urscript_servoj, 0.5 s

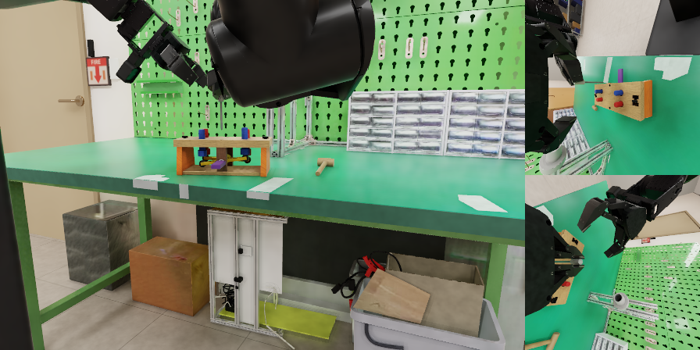R joints 4 -18 26 -128 -14 43 7, 458 9 201, 72 63 -29, 66 -76 0, 13. L joints -77 54 -89 -112 -112 -38 16, 466 63 217, 23 -66 -72, 95 32 0, 108. Camera -280 -426 172, 90 40 -19, 41 -91 0
servoj([0.0706, -0.3155, 0.4528, -2.2332, -0.2529, 0.7431, 0.1219]) # right
rq_move(225) # right
servoj([-1.3425, 0.9500, -1.5492, -1.9497, -1.9466, -0.6672, 0.2832]) # left
rq_move(0) # left

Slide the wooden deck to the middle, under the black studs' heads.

servoj([0.0654, -0.3203, 0.4825, -2.1665, -0.2584, 0.6518, 0.0907]) # right
rq_move(255) # right
servoj([-1.3156, 1.0250, -1.5337, -2.0015, -1.9478, -0.5827, 0.2884]) # left
